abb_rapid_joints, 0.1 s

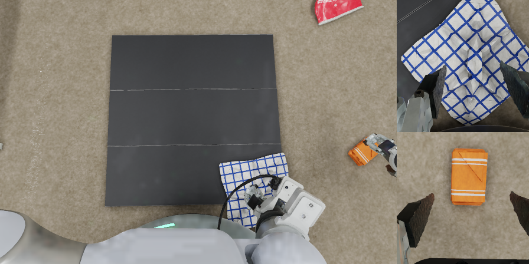R joints -77 38 14 86 111 -13 53, 296 -521 74, 16 -26 -95, -84 -54 1, 82. L joints 26 -91 72 -86 -99 23 -70, 229 -203 111, 27 -20 -94, -59 -81 0, 59. Camera 287 -38 732, 17 -3 -99, -9 -100 2
T_ROB_R: MoveAbsJ [-76.8,38.0,13.7,86.5,110.8,-12.5,53.2], vmax, fine, tool0;
T_ROB_R: g_MoveTo 81.7;
T_ROB_L: MoveAbsJ [26.3,-90.8,71.7,-85.7,-98.8,23.4,-70.2], vmax, fine, tool0;
T_ROB_L: g_MoveTo 59.0;

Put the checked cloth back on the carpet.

T_ROB_R: MoveAbsJ [-76.3,37.8,14.2,85.5,111.1,-13.0,52.6], vmax, fine, tool0;
T_ROB_R: g_MoveTo 82.1;
T_ROB_L: g_MoveTo 60.2;
